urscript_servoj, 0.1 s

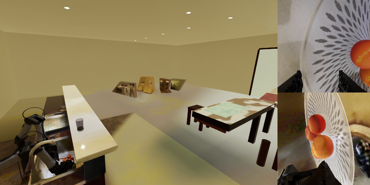R joints 18 162 93 12 -65 41, 425 68 -130, -5 93 -37, -6 -37 -93, 0. L joints -22 128 39 15 -15 -117, 310 150 -143, 35 12 -93, 93 11 36, 43. Camera 849 -1144 848, 23 94 -24, 97 -24 0
servoj([0.3097, 2.8304, 1.6309, 0.2108, -1.1338, 0.7088]) # right
rq_move(255) # right
servoj([-0.3754, 2.2281, 0.6877, 0.2669, -0.2612, -2.0432]) # left
rq_move(137) # left

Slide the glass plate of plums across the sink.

servoj([0.3107, 2.8853, 1.6466, 0.2197, -1.1289, 0.7042]) # right
servoj([-0.3633, 2.2218, 0.6694, 0.2866, -0.2664, -2.0189]) # left
rq_move(141) # left
